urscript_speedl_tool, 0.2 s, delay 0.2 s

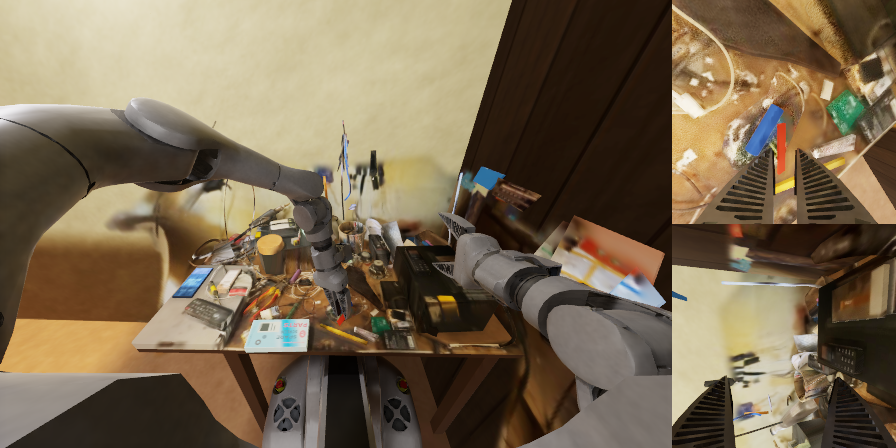R 264 296 430, -3 30 95, 0 95 -30, 119. L 20 559 416, 23 96 -16, 78 -28 -56, 24. Base. Camera 592, 0 50 86, 100 0 0

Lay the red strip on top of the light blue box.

speedl(in_tool([0.000, 0.000, 0.000, 0.00, 0.00, 0.00]), a=5) # right
rq_move(2) # right
speedl(in_tool([-0.002, -0.001, 0.009, 0.00, 0.00, 0.00]), a=5) # left
rq_move(199) # left
set_base([0.000, 0.000, 0.00])
